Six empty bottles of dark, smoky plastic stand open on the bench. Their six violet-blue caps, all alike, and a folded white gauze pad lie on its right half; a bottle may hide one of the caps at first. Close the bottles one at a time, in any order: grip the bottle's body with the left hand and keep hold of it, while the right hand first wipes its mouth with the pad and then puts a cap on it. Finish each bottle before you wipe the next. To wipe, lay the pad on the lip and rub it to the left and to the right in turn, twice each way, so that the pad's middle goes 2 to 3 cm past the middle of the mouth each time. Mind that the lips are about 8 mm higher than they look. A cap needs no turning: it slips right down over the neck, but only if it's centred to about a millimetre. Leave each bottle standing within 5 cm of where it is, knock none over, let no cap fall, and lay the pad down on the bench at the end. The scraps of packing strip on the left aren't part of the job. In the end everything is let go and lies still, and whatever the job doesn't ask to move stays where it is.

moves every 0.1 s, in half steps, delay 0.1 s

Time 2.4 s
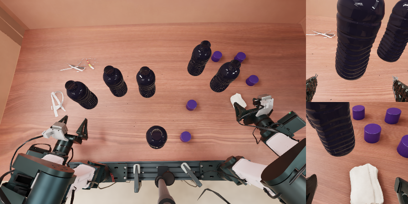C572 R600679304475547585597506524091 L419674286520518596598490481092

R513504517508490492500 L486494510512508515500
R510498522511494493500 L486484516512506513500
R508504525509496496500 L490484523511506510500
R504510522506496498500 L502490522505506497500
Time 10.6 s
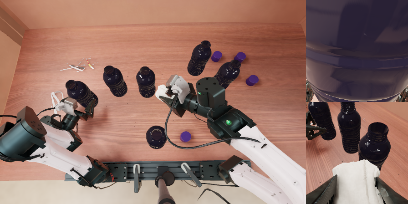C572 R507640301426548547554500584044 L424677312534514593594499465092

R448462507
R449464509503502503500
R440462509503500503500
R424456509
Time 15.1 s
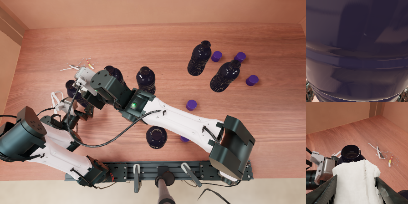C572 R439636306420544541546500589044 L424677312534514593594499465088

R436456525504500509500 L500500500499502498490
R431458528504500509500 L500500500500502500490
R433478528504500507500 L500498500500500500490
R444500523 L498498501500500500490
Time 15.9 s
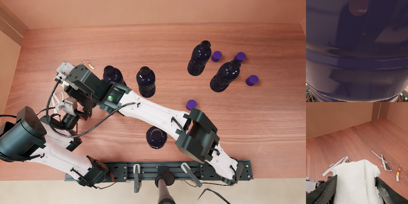C572 R424639312419542542546500589044 L424677312536514592593498464075

R488502503502500501500 L500504500500498500505
R484494502501500502500 L499504498
R474492503 L498504499
R463490501 L499504498
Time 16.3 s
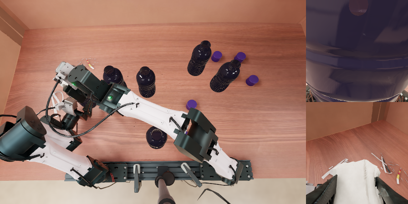C572 R422639313419541542546500589044 L424677312536514592593498464075

R458492498 L499504498
R456494497 L499504498
R464496497 L499504498
R473496499 L499504498
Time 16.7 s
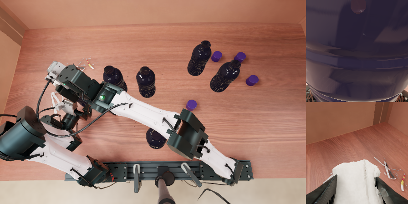C572 R416638312419540542546500589044 L424677312536513593593498464075

R501488504 L499504498
R521476509503500503500 L499504498
R542478510 L499504498
R562478507500498500500 L501504498
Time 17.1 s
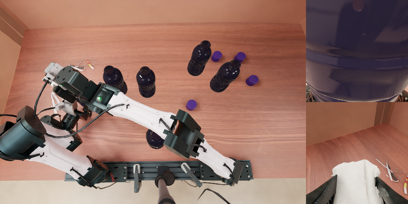C572 R415639312418539542546500589044 L424677312536513593593499464075

R572478506
R576480513 L500504500
R567482518
R555482519
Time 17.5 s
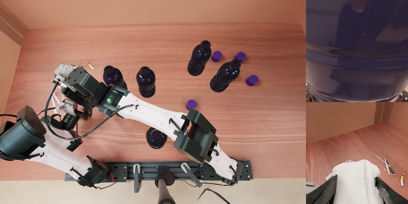C572 R424638311418540541545501589044 L424677312536513593593500464075

R522490513
R495494505
R472490505
R457488509504500499500
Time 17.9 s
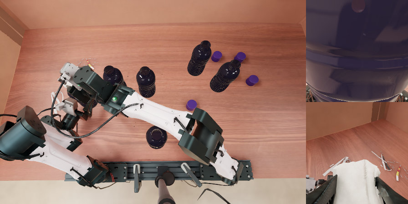C572 R426639312418540542546501589044 L424677312535513593594499465075

R443490504
R437490498
R449494495
R462498497
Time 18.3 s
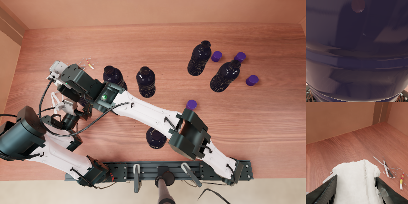C572 R418638313419540542546500589044 L424677312535513593594498465075

R495488505
R520478511501502502500
R542476510501500504500
R560478509
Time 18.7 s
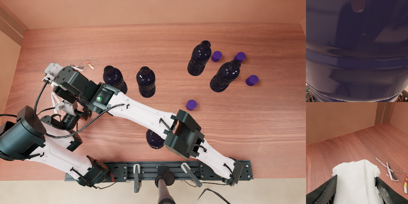C572 R416639312418539542545500589044 L424677312535513593594499465075

R570478509
R576480515
R567480518
R556482518
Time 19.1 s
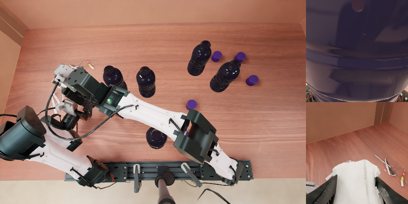C572 R424638311418539541545501589044 L424677312535513593593499464075

R538454517
R524422514505498503500
R545414499505498503500
R567410487505498505500
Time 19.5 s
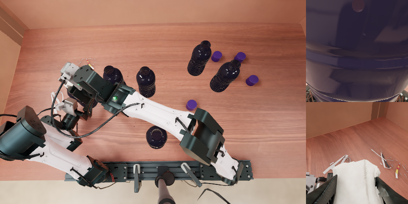C572 R428638311420543541546501589044 L424677312535513593593499464075

R561416488505498505500
R557424489506498507500
R553444488505498505500
R572466483505494503500
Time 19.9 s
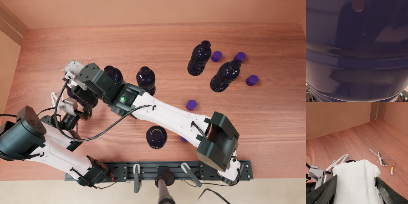C572 R435632308420543541546501589044 L424677312535513593593499464075

R584464482506490507500
R572456490506490509500
R572458492506486509500
R576472489506482507500
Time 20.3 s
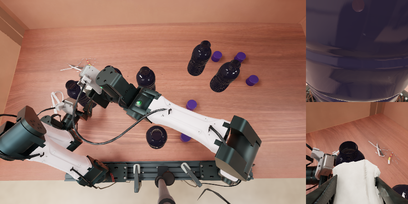C572 R447634305419543539544501590044 L424677312535513593593499464075

R573482487505480505500
R573484487506478507500
R576486482508476508500
R580492481506476507500
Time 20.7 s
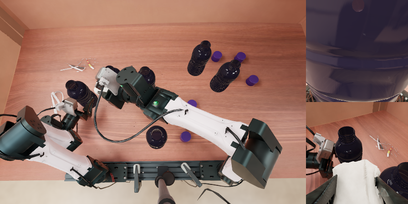C572 R459638304416544533537502593044 L424677312535513593593499464075

R580494481506476507500
R577496480508476508500
R577500480508476508500
R575506480508476508500
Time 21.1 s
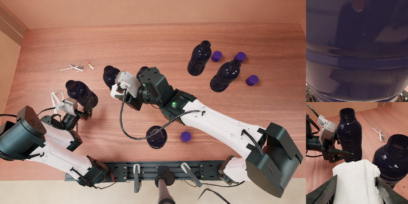C572 R472644303414544526530503595044 L424677312535513593593499464075

R574510481508478508500
R573512479508480508500
R569518478506482507500
R565522479508486506500
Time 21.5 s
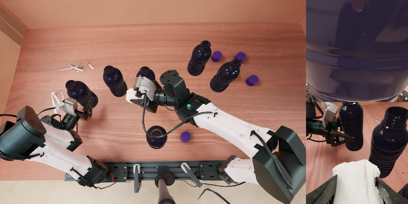C572 R484651301412543521525504597044 L424677312535513593593499464075

R561524480508488506500
R558532483508494506500
R556536485507500504500
R555540488505504503500
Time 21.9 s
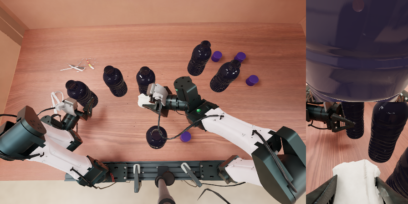C572 R493660299412542521524503597044 L424677312535513593593499464075

R552544495504510501500
R550546501504516501500
R545548505501516498500
R548564510497522495500
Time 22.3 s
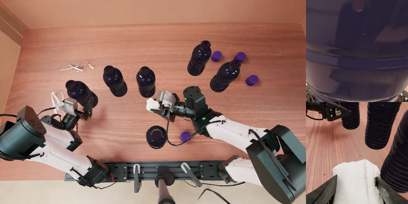C572 R501669297413541528531501595044 L424677312535513593593499464075

R550568516497528495500
R539554515497524495500
R532554512495518495500
R522546515498514499500
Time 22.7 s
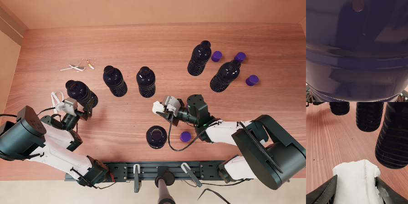C572 R506679298417543537540500592044 L424677312535513593593499464075

R522546513497512497500
R517542508495508497500
R513532509498506501500
R510528508
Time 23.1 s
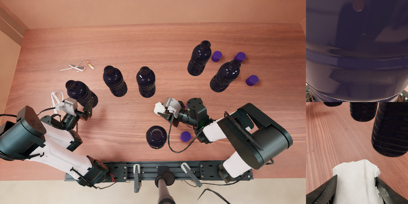C572 R508686299419544539544500590044 L424677312535513593593499464075

R510524506
R508512506
R508510508
R508510508
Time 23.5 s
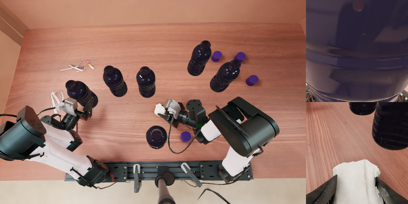C572 R508689298419544539544500590044 L424677312535513593593499464075

R508516508
R508516508
R506510509
R506502509
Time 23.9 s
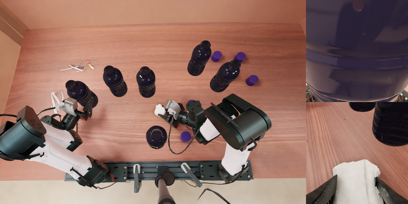C572 R509693298420545539544501590044 L424677312535513593593499464075

R504496509
R504496509
R505496511
R504496509
R504496507
R502496506
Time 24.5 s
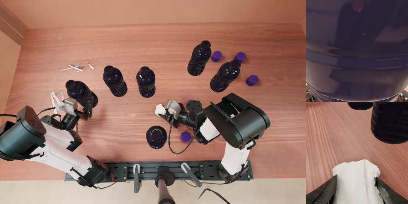C572 R509693299420545540545501589044 L424677312535513593593499464075

R499496504
R499496502
R497496503
R496496501
R496496501
R496496501
R496496501
R499496502
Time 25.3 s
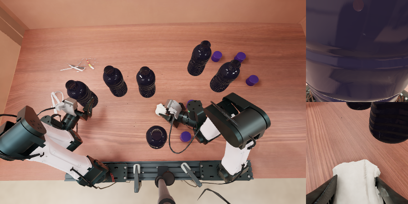C572 R510693299420544540545501589044 L424677312535513593593499464075

R499496502
hold
hold
hold
R501498502502500499540
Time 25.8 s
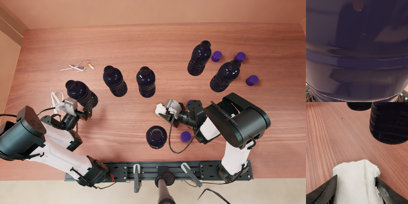C572 R509692299420544540545501589044 L424677312535513593593499464075

R501498502502500499540
R501498502502500499528
R501498502502500499509
hold
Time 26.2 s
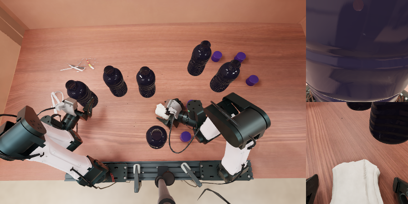C572 R509692299420544540545501589091 L424677312535513593593499464075

hold
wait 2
R498494501
R500492500
R498480501
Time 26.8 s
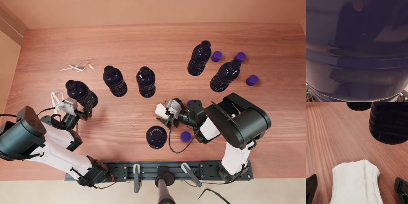C572 R509692299420544540545501589091 L424677312535513593593499464075

R500470500
R501448502
R502434501502502501500
R514426505505512503500
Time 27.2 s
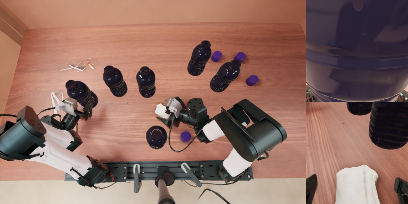C572 R510687299420546539545502589091 L424677312535513593593499464075

R527428509505522503500
R552452509500534500500
R572478506495544497500
R585502503488548495500
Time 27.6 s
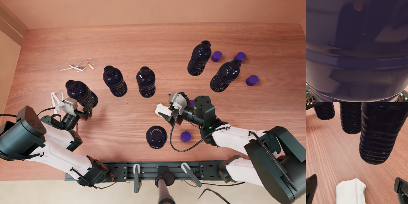C572 R515672301424541551555498584091 L424677312535513593593499464075

R589512502488552493500
R590514503488552493500
R591518501488552495500
R593522499488554495500
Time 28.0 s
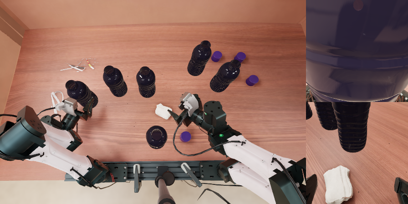C572 R527670301439545565572499569091 L424677312535513593593499464075

R594528496488554495500
R594532490488554495500
R592534486486552495500
R567532489489540497500
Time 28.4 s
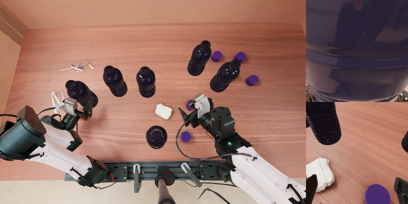C572 R540671300457549576587499550091 L424677312535513593593499464075

R547542498491530498500
R533558502489522499500
R526560497487516497500
R519560493487512497500
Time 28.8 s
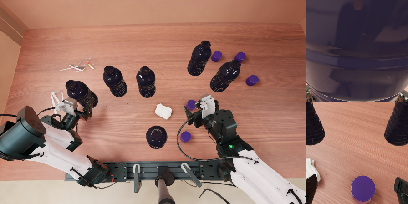C572 R545674301465549580591500540091 L424677312535513593593499464075

R512550497491510498500
R511554495491508496500
R511554493489506497500
R512546489489506497500
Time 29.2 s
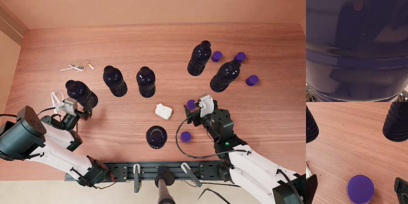C572 R544677304466548581592499539091 L424677312535513593593499464075

R509544487489504497500
R510540489491506498500
R510544489491506496500
R510544489491506496500
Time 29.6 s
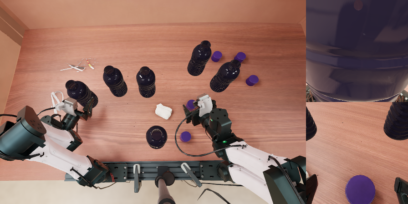C572 R544679305467549581592499539091 L424677312535513593593499464075

R511538487491504496500
R512534484489504497500
R510526483491504498500
R510526483491504498500
